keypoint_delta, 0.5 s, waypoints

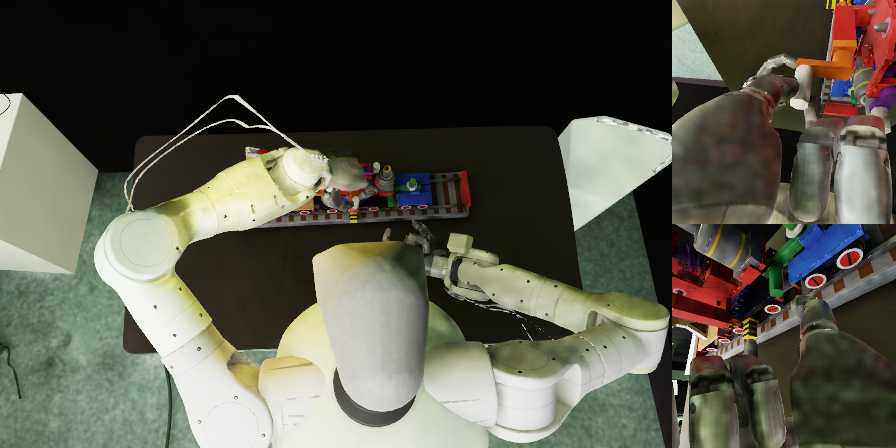R 148 1193 396, -33 23 92, 94 9 32, 56, tips -38 -63 203, -34 -127 203, -15 -76 99, 4 -80 92, 22 -87 79. L 29 1065 414, 12 98 -14, 76 0 65, 13, tips -30 93 191, -30 114 191, -12 79 97, 5 80 91, 24 86 80. Camera 1301, -1 95 32, 100 1 0

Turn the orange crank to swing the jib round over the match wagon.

R500501500495499498503500501t500499500i500501500m500500500r500500500 L500501500495500497502500503t498497502i499502501m500500500
